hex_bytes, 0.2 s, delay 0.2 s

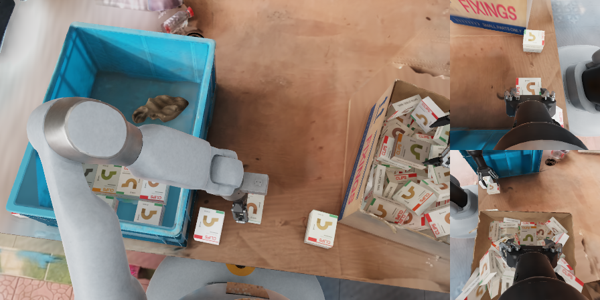R 509 953 361, -32 94 11, 33 0 94, 102. L 68 1116 241, 26 97 -4, -17 0 -99, 80. Camera 1177, 0 94 34, 100 0 0

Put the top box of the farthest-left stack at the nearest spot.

8008008008008008000097EE7F58688008008009CB
